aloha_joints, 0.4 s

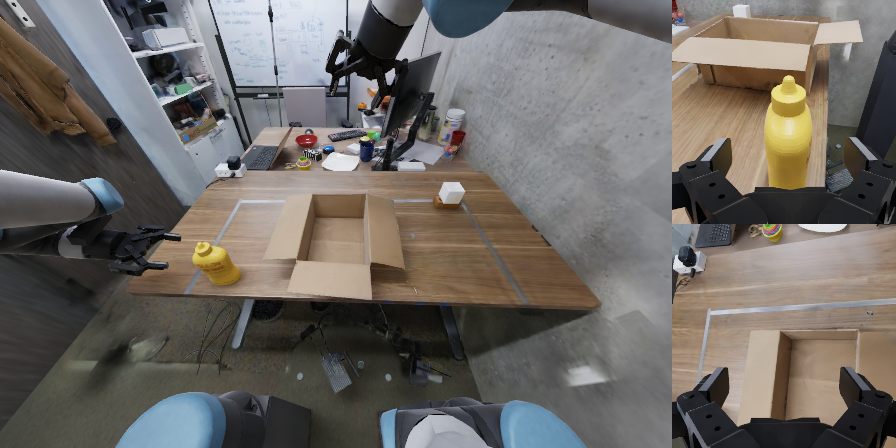R joints -176 -95 86 -109 -73 9, 532 -8 487, 43 31 -85, 6 -95 -32, 85. L joints -139 -71 105 -75 -142 146, 354 480 172, 17 -90 -41, -98 -18 -1, 85. Camera 32 17 615, 69 3 -72, 2 -100 -2
[-2.418, -1.234, 1.826, -1.317, -2.471, 2.542, 1.00, -3.071, -1.662, 1.507, -1.902, -1.281, 0.153, 1.00]

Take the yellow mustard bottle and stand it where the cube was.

[-2.418, -1.237, 1.821, -1.312, -2.463, 2.542, 0.99, -3.071, -1.662, 1.507, -1.902, -1.281, 0.153, 1.00]
